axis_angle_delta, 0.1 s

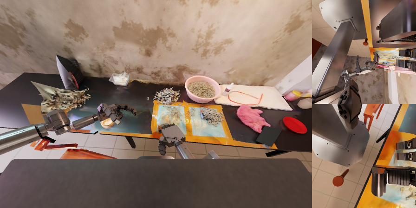R 273 -58 43, -26 15 -95, -93 22 29, 124, tips -60 -28 152, -102 -169 146, -80 -193 141, -6 -90 64. L 382 188 141, -63 -78 -6, 59 -42 -68, 128, tips -61 47 147, -94 191 127, -73 217 120, -11 105 33. Base. Camera 60 0 704, 61 0 -79, 0 -100 0

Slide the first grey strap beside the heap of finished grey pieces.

right position: -0.2 -0.1 0.9; rotation: 0.09 0.09 0.99 2.6; thumb: 0.0 0.0 0.0; index: 0.0 0.0 0.0; middle: 0.1 0.1 0.0; ring: 0.0 0.0 0.0
left position: 0.0 0.0 0.0; gripper: 12.8; thumb: -0.1 0.0 0.0; index: 0.0 0.0 0.0; middle: 0.0 0.0 0.0; ring: 0.0 0.0 0.0
base: 0.0 0.0 0.0
